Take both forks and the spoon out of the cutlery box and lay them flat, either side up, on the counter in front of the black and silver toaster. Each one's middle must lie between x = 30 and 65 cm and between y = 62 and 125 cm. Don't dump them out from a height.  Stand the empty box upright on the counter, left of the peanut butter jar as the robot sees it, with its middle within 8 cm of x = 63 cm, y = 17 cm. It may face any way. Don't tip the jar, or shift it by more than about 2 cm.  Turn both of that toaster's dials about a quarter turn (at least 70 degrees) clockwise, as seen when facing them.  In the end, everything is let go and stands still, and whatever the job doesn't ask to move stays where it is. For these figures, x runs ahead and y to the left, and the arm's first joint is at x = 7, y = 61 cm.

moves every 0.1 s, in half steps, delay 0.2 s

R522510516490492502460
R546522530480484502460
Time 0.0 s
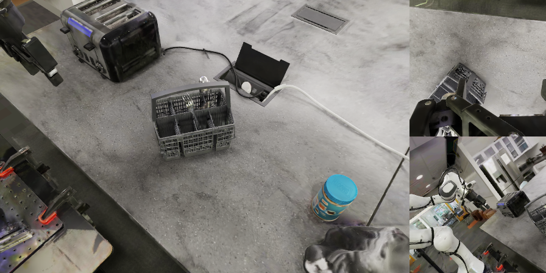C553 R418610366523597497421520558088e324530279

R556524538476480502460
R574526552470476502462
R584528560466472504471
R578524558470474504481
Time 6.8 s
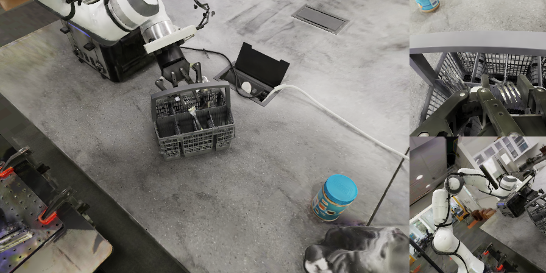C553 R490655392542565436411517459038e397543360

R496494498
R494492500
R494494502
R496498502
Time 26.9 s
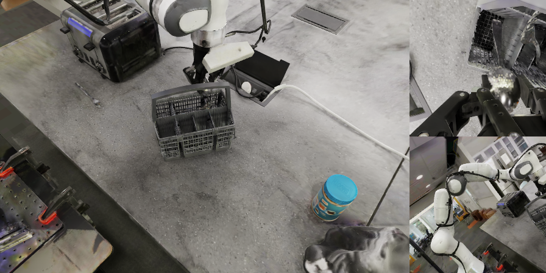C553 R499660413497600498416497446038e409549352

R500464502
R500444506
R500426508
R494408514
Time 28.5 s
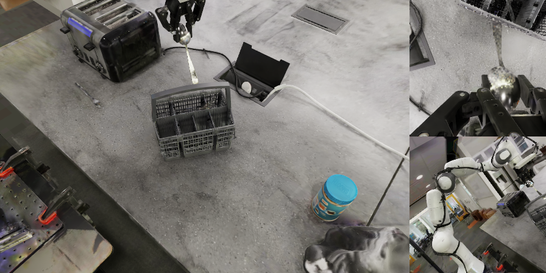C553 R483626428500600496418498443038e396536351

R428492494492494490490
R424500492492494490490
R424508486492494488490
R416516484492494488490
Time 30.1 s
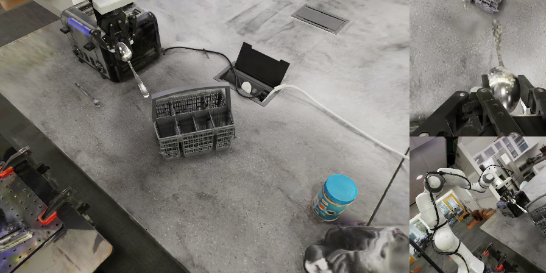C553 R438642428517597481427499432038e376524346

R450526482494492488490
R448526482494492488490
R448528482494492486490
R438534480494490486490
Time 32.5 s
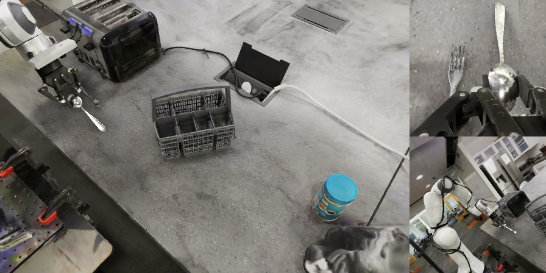C553 R393682418540586469441499420038e369532363

R506528516
R506526516
R506526516500498494490
R508522514500498494490
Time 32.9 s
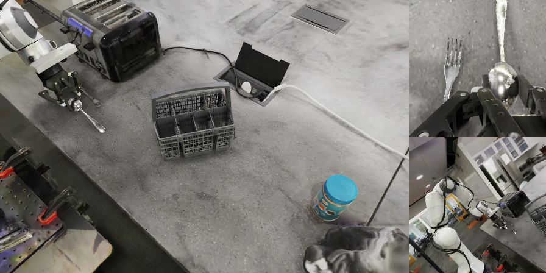C553 R392685418540586469441498419037e369534365

R510516514
R512510514
R514506516
R514506516
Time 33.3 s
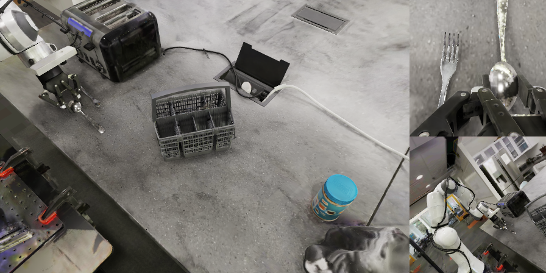C553 R391687418540586468441498419037e369535367

R512504514
R508504510
R506500504
R502498502
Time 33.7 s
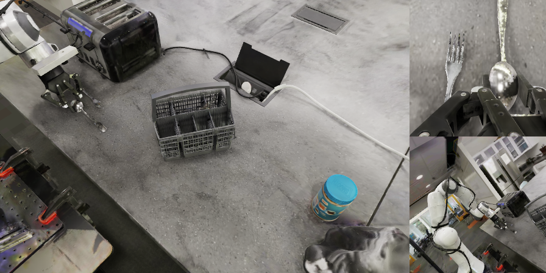C553 R393688419542585469441499419037e369536368

hold
hold
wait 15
R500496498500500500520
R500496498500500500520
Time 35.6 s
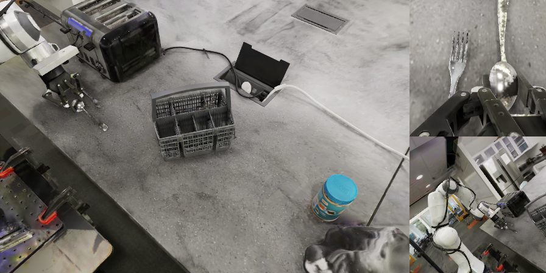C553 R393688420542585469441500419037e369537369

R498494498500500500520
R496494498500500500513
R490484500
R486476502
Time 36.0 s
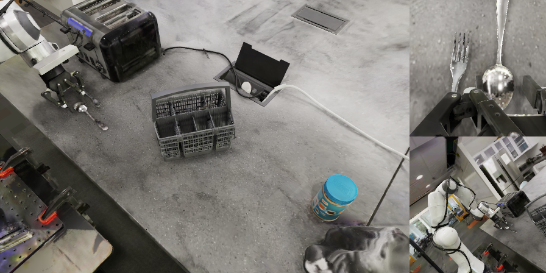C553 R393687420542585470441500419057e369536368

R502436502498498498500
R518400500496498494500
R552386494490492486500
R578390488486486478500
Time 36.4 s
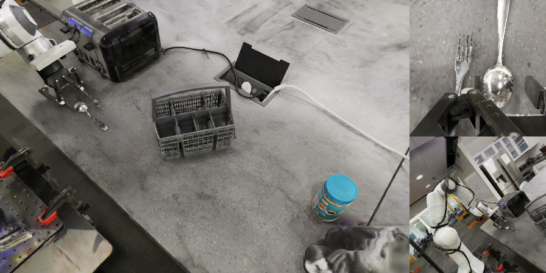C553 R394683422545584470442502419056e368534366

R588416483484484476500
R594442483484482476500
R592460483484482478500
R568478488488486486500
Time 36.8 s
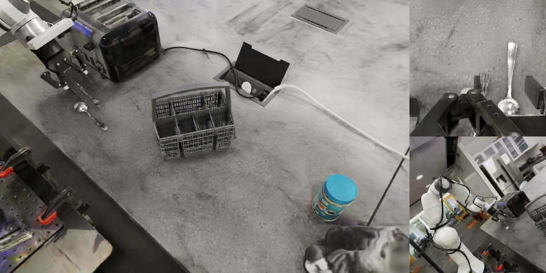C553 R407665421558575469447505415056e366529359

R568480490488488486500
R572476490488486484500
R584470490488486482500
R568478494490488488500
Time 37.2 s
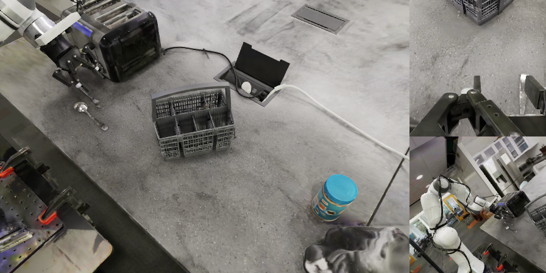C553 R417661419566568468452506413056e367528358

R570480492488488488500
R576480490488488486500
R588480485486486484500
R570488488488488488500
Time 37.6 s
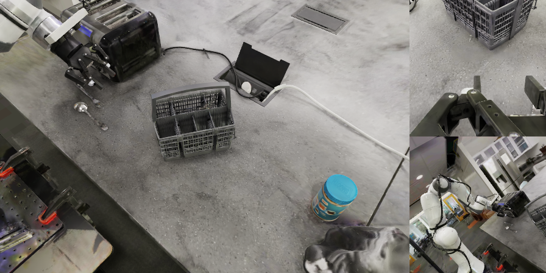C553 R429656418574560470458507410056e368528358

R574492484488490488500
R578496484488490488500
R590496481486488486500
R572504484488490490500
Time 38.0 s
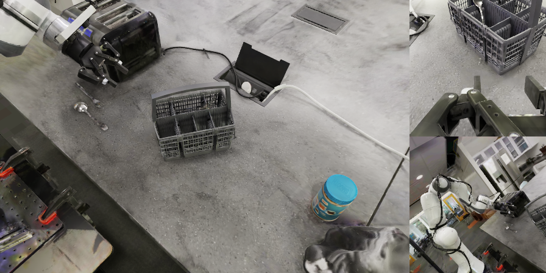C553 R441652416581552472463507407056e369528358

R576510482488492492500
R578512482490492492500
R590512479490492492500
R574516484492494496500
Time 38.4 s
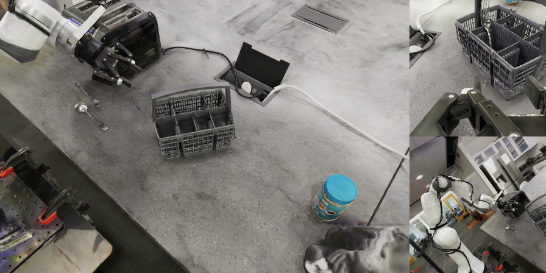C553 R452649414586544473467506406056e371529357

R576522486494496496500
R582526490496494496500
R592528489496492496500
R578530494498494498500
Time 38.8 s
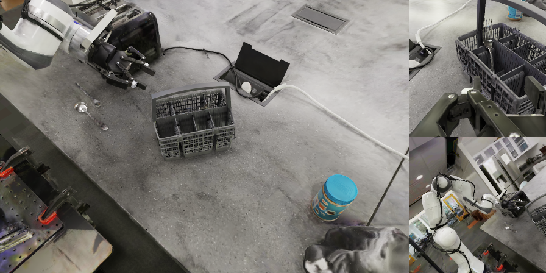C553 R463648409589538473470503405056e374530358

R580532490498496498500
R584534490498494498500
R590534489498494496500
R578536490498494498500
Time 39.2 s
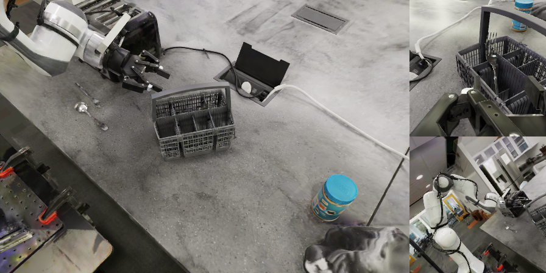C553 R473648407590534474472503404056e377531359

R572536492498496498500
R562536496
R556534498500496500500
R552534500
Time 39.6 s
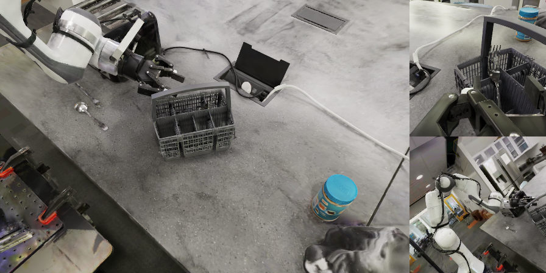C553 R485648403592530475474502404056e381534360

R546534500500496502500
R540534500
R534532500500496502500
R532532502
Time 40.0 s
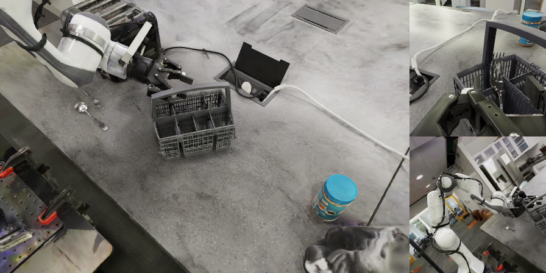C553 R490649402593528476475502403056e384536361

R530532502
R532532500500496502500
R528532502
R522532502
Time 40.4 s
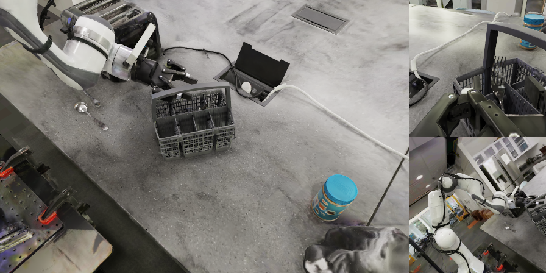C553 R493649401593527477476501403056e385537361

R516532504
R514530504502498506500
R514528504502498506500
R514528504
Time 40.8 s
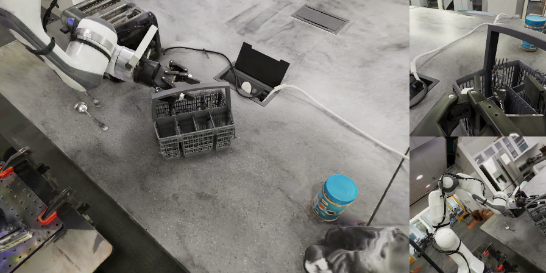C553 R494649401594526477476501403056e386537362

R512524502
R508518502
R504510502
R500504504
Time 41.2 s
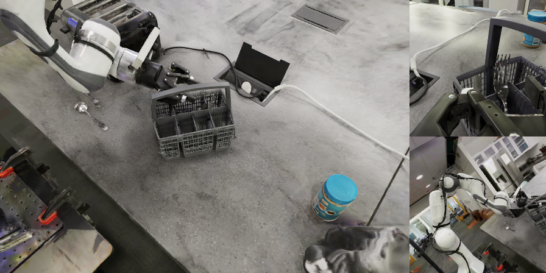C553 R496653401593528478477501403056e387538363

hold
R498496500
R498496500
R498496498
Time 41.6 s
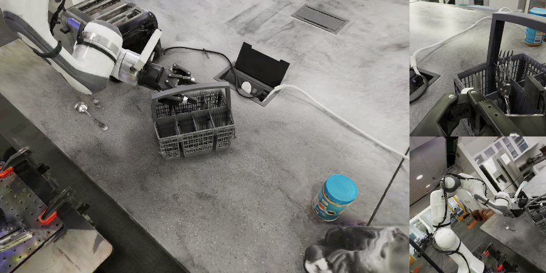C553 R496653402593529478477501403056e387539363

R498496498
R516498494500500500490
R530500488500500500490
R540502486500500500492
R538506488
R534510490
R528512494
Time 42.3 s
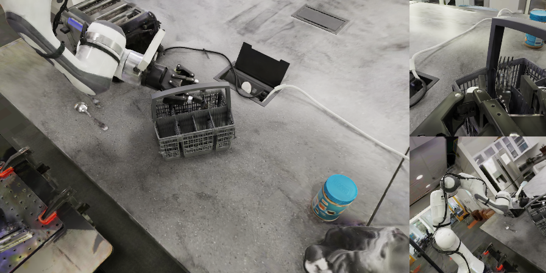C553 R500653400593528478477502403046e388540363

R524514496
R524514496
R522512496
R522512496
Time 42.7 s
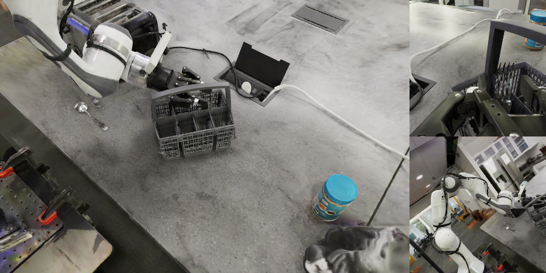C553 R504654399593529478477501403046e390541363

R522510496
R516510498
R512508500
R508506502
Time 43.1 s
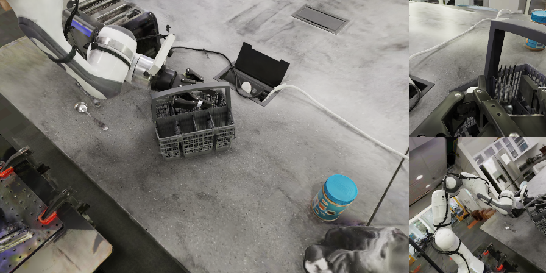C553 R506654398593528478477501403046e391542363

R506506502
R504506502
R504506502
R504504500
R504504500
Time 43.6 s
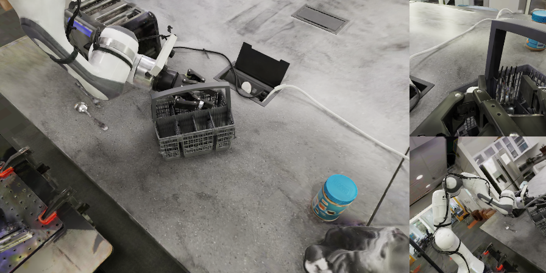C553 R507655398593528478477501403046e392542363

hold
hold
hold
hold
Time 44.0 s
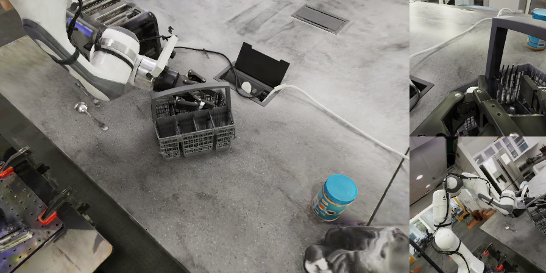C553 R507655398593528478477501403046e392543364

hold
R498498500500500500460
R498498500500500500460
R498498500500500500460
R498498500500500500466
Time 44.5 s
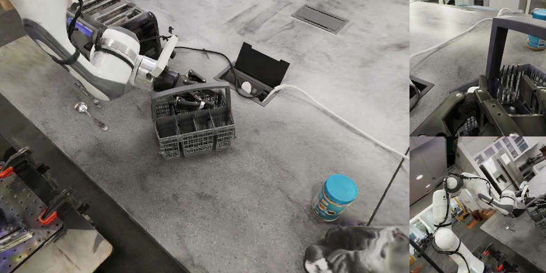C553 R507655398593528478477501403034e392543364

R498498500500500500476
R498498500500500500477
R498498500500500500477
R500490518486490498477
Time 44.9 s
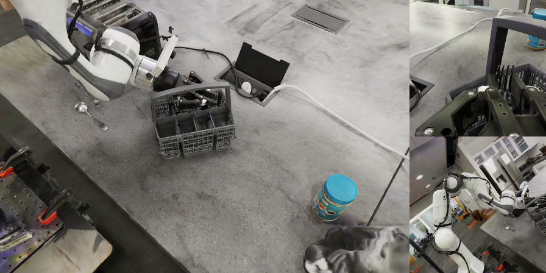C553 R507655398593528478477501403024e392543364

R500484536474482498490
R502478552462474498490
R502474560456472496490
R504466558456472494490
R504462554456472494490
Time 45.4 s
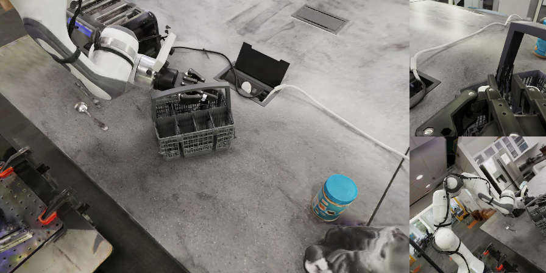C553 R507653404596526485488490401024e391543364

R504438538468482490490
R504416524480492488490
R500384510490498488490
R498358502492500490490
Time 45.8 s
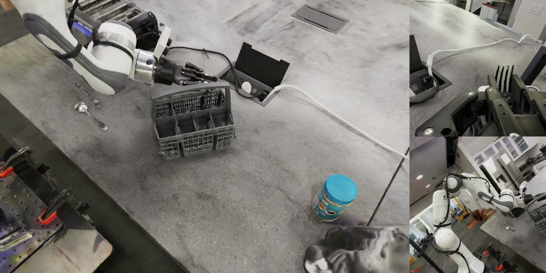C553 R508648411598521493498475403024e389541364

R484344494494502494490
R470342486496504498490
R434392482500512508490
R406444481504518514490
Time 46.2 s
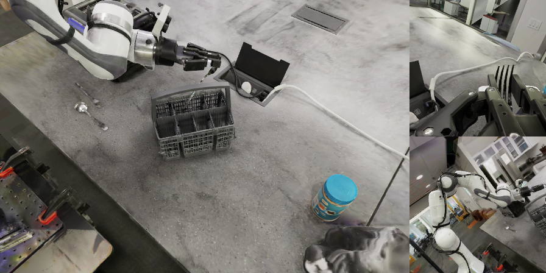C553 R510627414599516494498475403024e385535359

R384488483506520520490
R404504485502516516490
R408510479500518514490
R408512473500520512490
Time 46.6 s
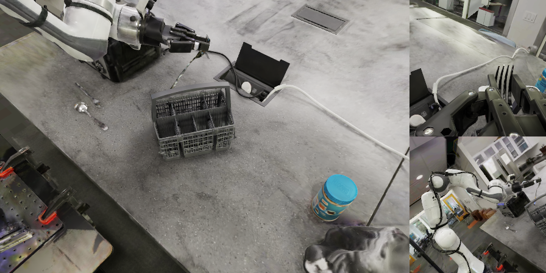C553 R498621415597523490494481402024e379528353

R398514473502522514490
R414508474500518510490
R414512470500516510490
R412518463500516512490
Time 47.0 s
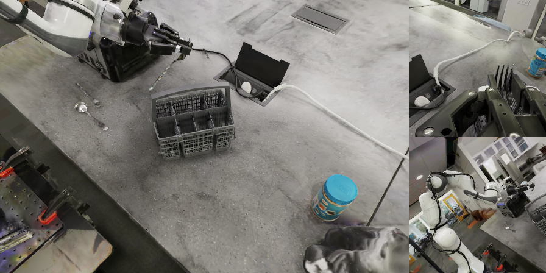C553 R487625415594530484488485402024e376526351

R404526457502518512490
R420518460502516508490
R418522458506520512490
R414528456510526516490
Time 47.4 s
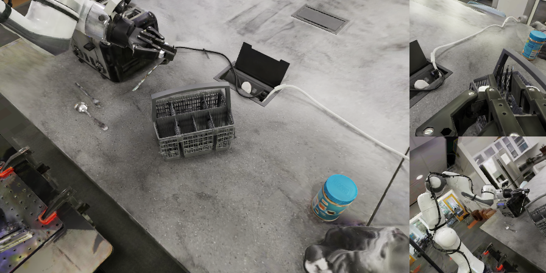C553 R476629414591535480484486402024e373525350

R414530454512528518490
R408532453512528518490
R406536451512528518490
R404540447512528518490
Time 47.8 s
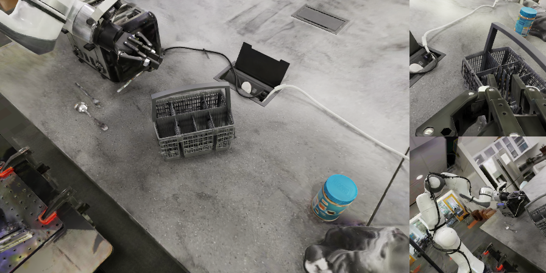C553 R467634411586544475477490403024e372524349

R424528454508522514490
R424530454508520514490
R420534452508522514490
R410542449510524518490
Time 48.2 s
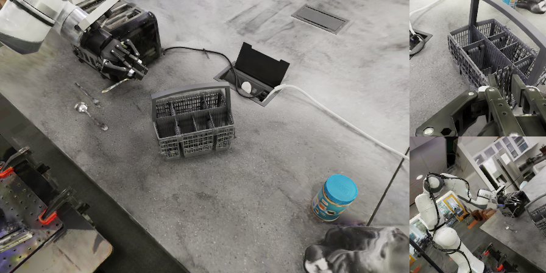C553 R456641407579553469467495406024e370523348

R424534458508518514490
R424536458510518516490
R420540456512520516490
R410548453512522520490
